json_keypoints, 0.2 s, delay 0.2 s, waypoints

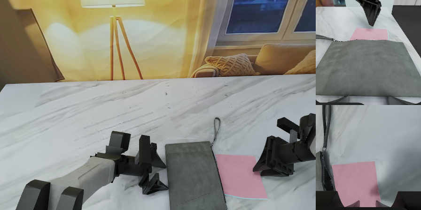R 455 -328 33, 36 39 -85, -22 -85 -48, 30. L 455 -19 10, 5 -93 -37, -100 -5 0, 74. Camera 102 -7 696, 71 0 -70, -2 -100 -2
{"right": {"points": [412.1, -374.5, 135.2, 460.5, -307.1, 45.1, 449.5, -349.3, 21.3]}, "left": {"points": [449.4, 92.0, 54.8, 408.4, -21.6, 10.1, 501.9, -16.8, 10.1]}}

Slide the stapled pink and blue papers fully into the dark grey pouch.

{"right": {"points": [417.8, -348.4, 140.9, 467.9, -311.9, 35.2, 461.9, -360.9, 27.2]}, "left": {"points": [444.8, 91.6, 42.3, 402.2, -21.4, -2.8, 496.0, -16.8, -5.0]}}
